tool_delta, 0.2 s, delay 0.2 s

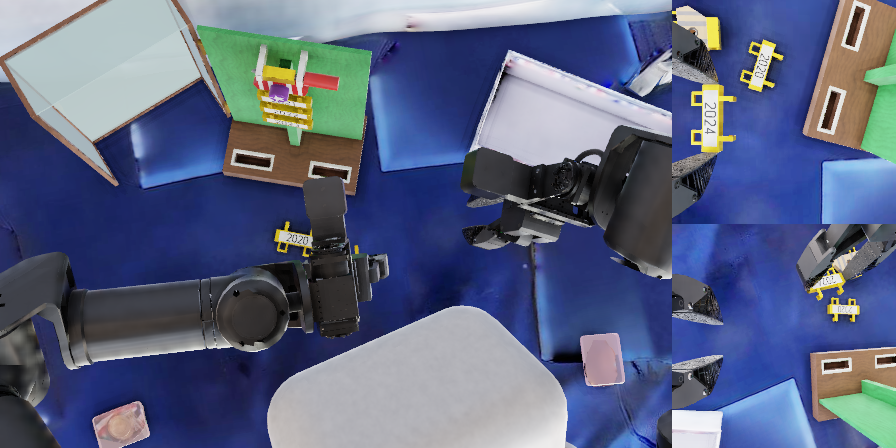R 186 1005 200, -37 92 8, 20 0 98, 32. L 12 1063 144, 6 96 28, 99 -9 10, 67. Camera 1132, 0 98 19, 100 0 0

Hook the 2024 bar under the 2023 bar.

R500500500500500500502 L559469489486559514489
